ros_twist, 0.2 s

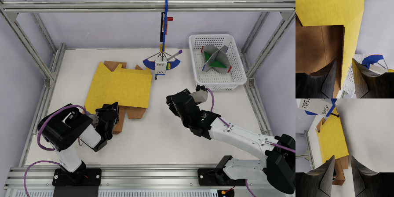R 292 -95 176, 87 11 -48, -32 -62 -72, 31. L 328 168 53, 92 10 -37, 37 3 93, 29. Camera -167 1 954, 51 1 -86, 0 -100 -1

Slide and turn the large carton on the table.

right_twist: {linear: {x: 0.000, y: 0.000, z: 0.000}, angular: {x: 0.00, y: 0.00, z: 0.00}}
right_gripper: {position: 0.031}
left_twist: {linear: {x: 0.004, y: -0.001, z: 0.003}, angular: {x: -0.02, y: 0.00, z: 0.03}}
left_gripper: {position: 0.030}
